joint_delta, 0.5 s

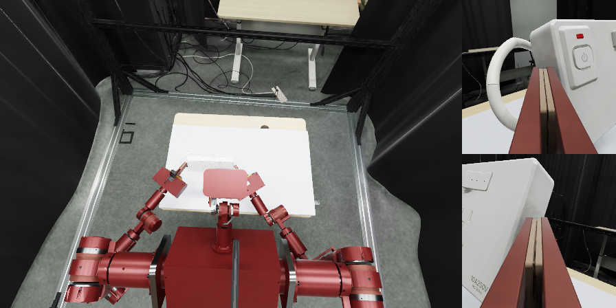R joints -49 87 58 -87 -7 -22 -2, 453 -25 182, 80 55 23, 53 -83 15, 0. L joints 44 76 -55 -96 -21 -6 11, 453 218 191, 82 -56 7, -56 -83 -4, 0. Camera 3 -21 1296, 42 2 -91, 4 -100 0

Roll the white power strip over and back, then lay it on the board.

R500491514535472360468500 L500498541542529353540500
